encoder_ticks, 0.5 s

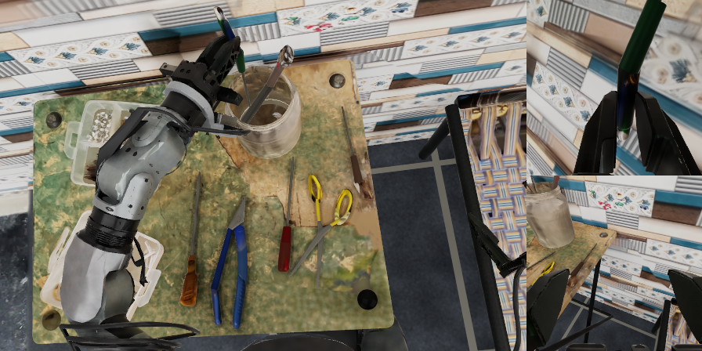R joints -8 -21 -57 -36 7 53 79, 240 -267 186, 87 41 -28, 42 -91 -5, 82. L joints -90 56 -53 22 75 -25 -7, 468 74 292, 84 -51 -19, 43 83 -36, 13. Camera 148 -9 848, 24 9 -97, -7 -99 -11
1962,1814,1396,1640,2131,2649,2948,82,1025,2682,1442,2294,2902,1767,1968,13

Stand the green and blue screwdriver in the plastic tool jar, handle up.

1962,1814,1396,1640,2131,2649,2948,82,1176,2666,1421,2279,2983,1930,2069,0
